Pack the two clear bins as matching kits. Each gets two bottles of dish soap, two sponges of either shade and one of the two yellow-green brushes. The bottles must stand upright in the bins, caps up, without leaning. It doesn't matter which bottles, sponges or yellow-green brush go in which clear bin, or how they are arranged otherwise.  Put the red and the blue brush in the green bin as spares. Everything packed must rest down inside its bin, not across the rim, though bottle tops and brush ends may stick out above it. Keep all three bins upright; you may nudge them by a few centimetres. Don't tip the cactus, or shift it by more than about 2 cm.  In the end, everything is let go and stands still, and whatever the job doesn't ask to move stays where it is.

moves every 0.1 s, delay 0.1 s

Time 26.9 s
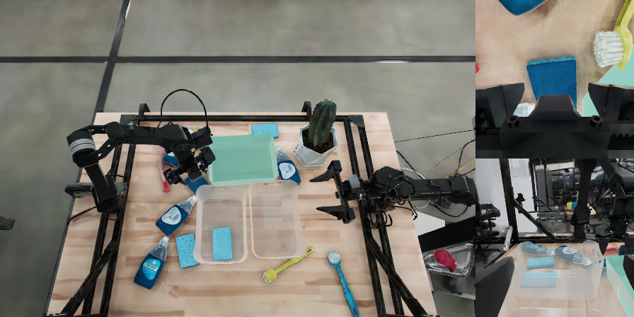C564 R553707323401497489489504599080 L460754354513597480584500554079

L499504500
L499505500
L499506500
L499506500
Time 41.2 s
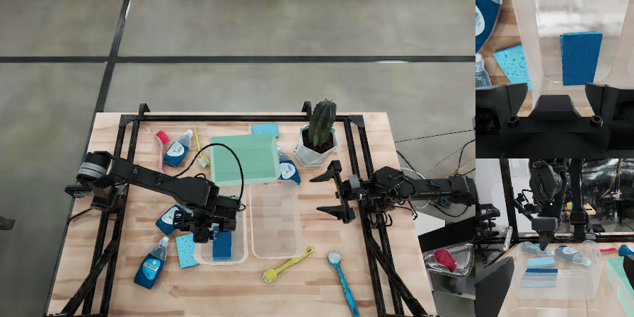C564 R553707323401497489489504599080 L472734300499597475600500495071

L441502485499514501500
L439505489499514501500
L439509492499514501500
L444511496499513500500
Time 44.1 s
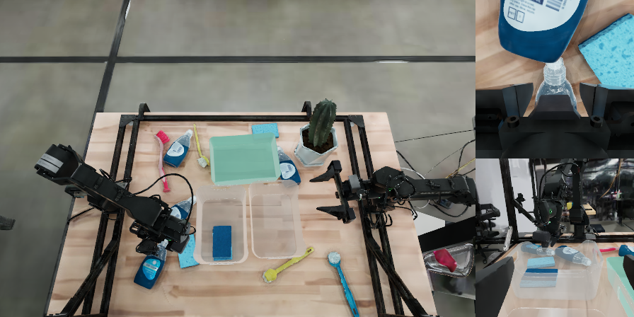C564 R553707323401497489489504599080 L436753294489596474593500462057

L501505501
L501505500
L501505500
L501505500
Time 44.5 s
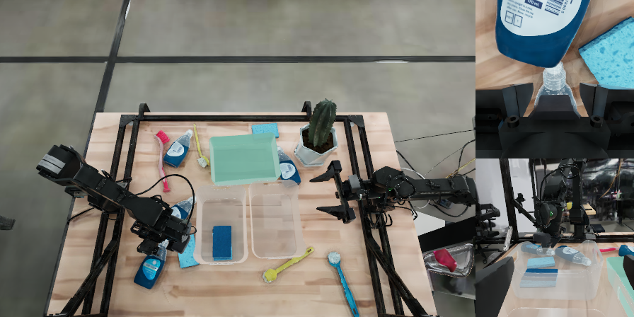C564 R553707323401497489489504599080 L436755295489596474593500462057

L501505501
L500503501
L500504501
L500505500
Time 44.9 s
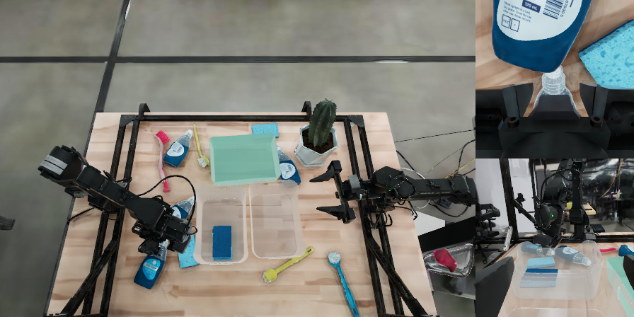C564 R553707323401497489489504599080 L436757295489596474593500462057

L501505500
L501504501
L500502500500500500460
L500502500500500500460
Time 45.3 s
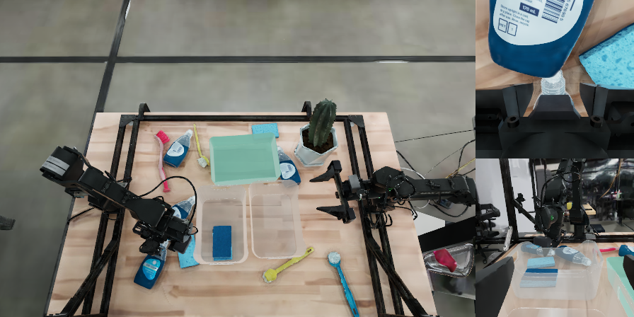C564 R553707323401497489489504599080 L436758295489596474593500462057

L500501500500500500460
L500500500500500500475
L499501500500500500475
L500500500500500500475
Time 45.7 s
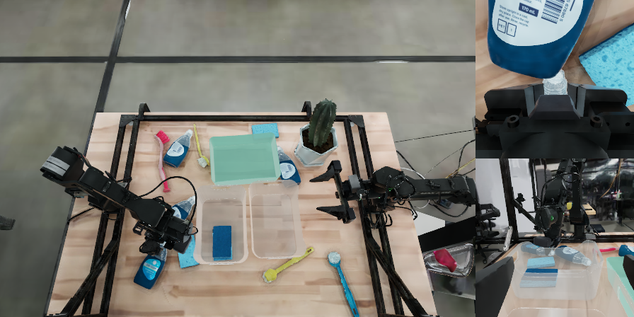C564 R553707323401497489489504599080 L436759295490596474592500462026

L501497500502503499490
L502489500507510494490
L502478500512519488490
L503466499517527483490
L502456499520531480490
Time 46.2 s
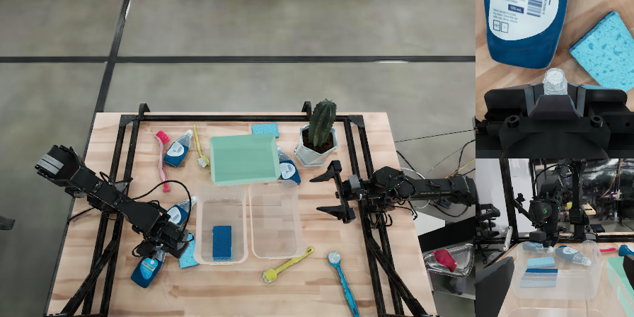C564 R553707323401497489489504599080 L437755295495598483587496450026

L501447500521533478490
L499443501520532478490
L498446502518527481490
L498455502513521484490
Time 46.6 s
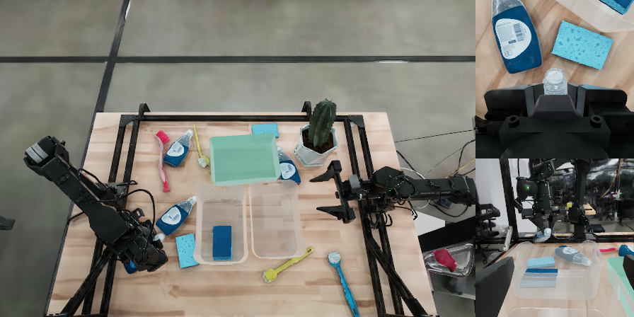C564 R553707323401497489489504599080 L437733295524596510550497413026

L498471503508513490490
L499488501503506496490
L500497500
hold
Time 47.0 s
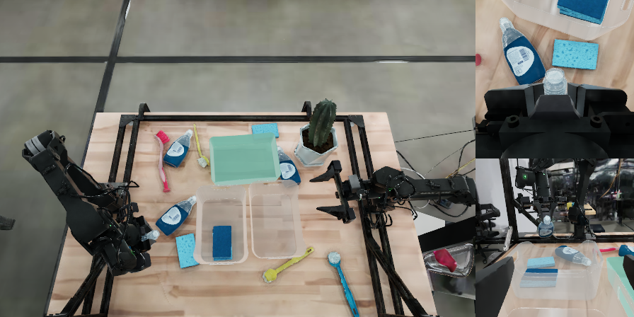C564 R553707323401497489489504599080 L437723296537592514534501406026

hold
hold
L502498499500500498490
L508497499499502496490
L517494499497505492490
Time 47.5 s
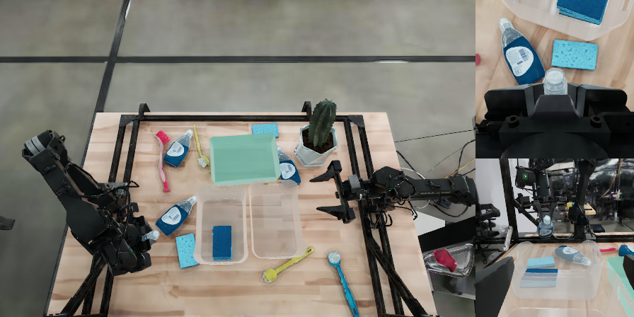C564 R553707323401497489489504599080 L437723296538591514534500406026

L524490501496507488490
L530485503496508484490
L534479506497508480490
L536473510500507477490
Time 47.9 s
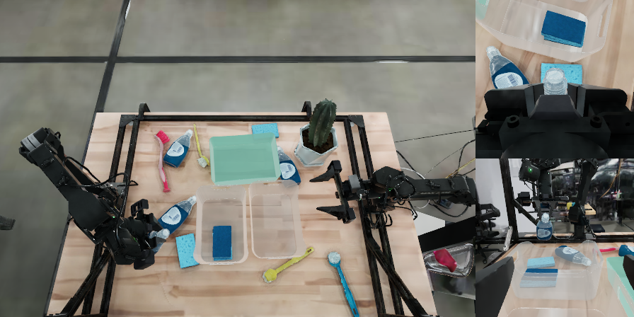C564 R553707323401497489489504599080 L446720296552585506525491404026

L536468516503506475490
L533463521505504474490
L528460526507502474490
L522459529509499475490
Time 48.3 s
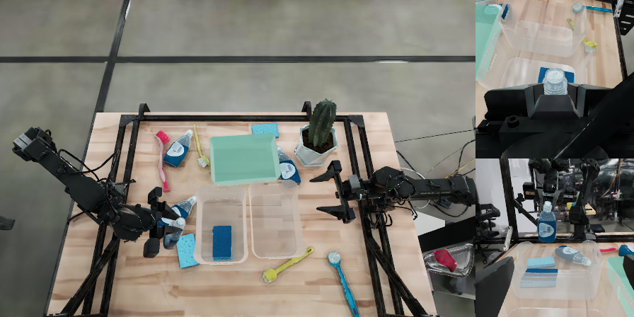C564 R553707323401497489489504599080 L461706303580560501511488401026

L516460531510497477490
L509464529509496480490
L505470526508495484490
L502477520507495488490
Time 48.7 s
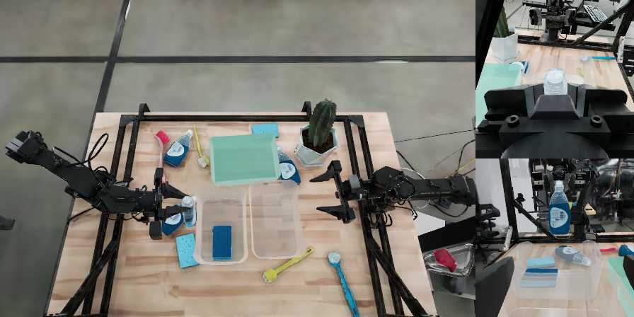C564 R553707323401497489489504599080 L468692314594533510512497401026

L500486512504497493490
L500494506501499497490
L500499502
hold
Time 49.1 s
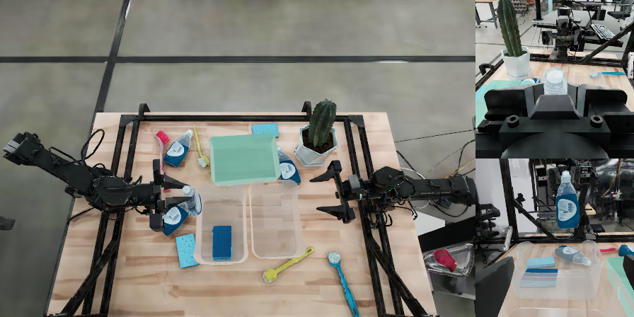C564 R553707323401497489489504599080 L468687318596524515515501401026

hold
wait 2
L501501500
L505507499
L511515499
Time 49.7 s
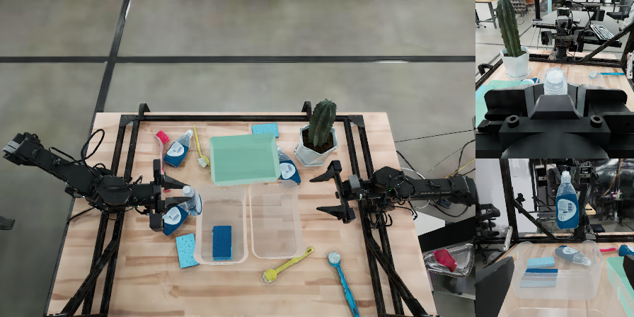C564 R553707323401497489489504599080 L468687318596524515515500401026

L516523499
L518529500
L518534501
L516538503
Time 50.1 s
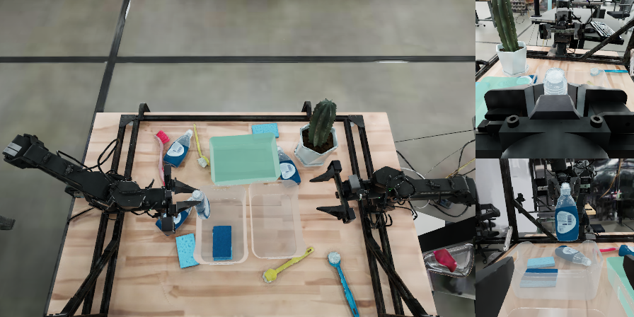C564 R553707323401497489489504599080 L474697318596524515515500401026

L512539506
L508539508
L505536509
L501533510501500500490
